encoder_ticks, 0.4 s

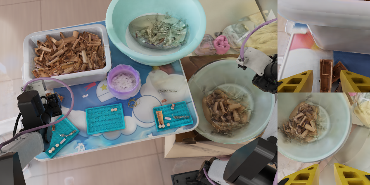R joints -40 83 79 -67 -2 -83, 247 -429 200, 28 -18 -94, 65 -69 32, 17. L joints 2 89 27 22 -2 -5, 366 248 46, 77 5 -64, 11 -99 5, 34. Camera -1 -12 857, 38 -7 -92, -18 -98 0
1596,2995,2946,1290,2020,1102,17,2068,3059,2356,2297,2029,1992,34

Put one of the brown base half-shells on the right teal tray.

1596,2995,2946,1290,2020,1102,18,2076,3109,2359,2343,2045,1983,36
